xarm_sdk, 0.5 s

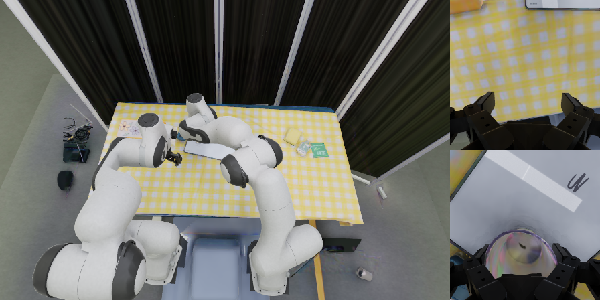R 598 148 41, 0 0 -100, -83 -56 0, 78. L 334 247 238, 0 0 -100, -14 -99 0, 85. Camera -101 -32 1232, 46 2 -89, 8 -100 2
right.set_servo_cartesian([598.3, 148.0, 41.5, 179.9, 0.1, -56.1])
right.set_gripper_position(783)
left.set_servo_cartesian([334.0, 247.1, 237.9, -179.8, 0.3, -8.1])
left.set_gripper_position(849)

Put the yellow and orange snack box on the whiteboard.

right.set_servo_cartesian([598.5, 148.7, 58.3, 179.8, 0.2, -56.2])
right.set_gripper_position(849)
left.set_gripper_position(850)
